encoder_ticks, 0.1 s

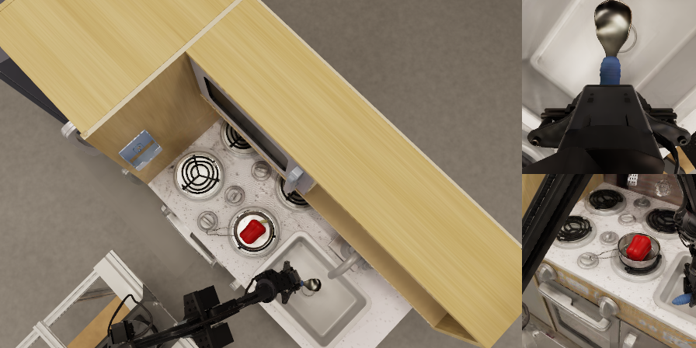R joints -24 42 13 -4 27 29, 324 -155 62, 10 -10 -99, -77 -64 -1, 22. Camera 308 -80 1285, 13 13 -98, 70 -72 0
1771,2521,2195,1999,2353,2383,22

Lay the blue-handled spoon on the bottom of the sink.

1768,2565,2178,1974,2324,2406,0
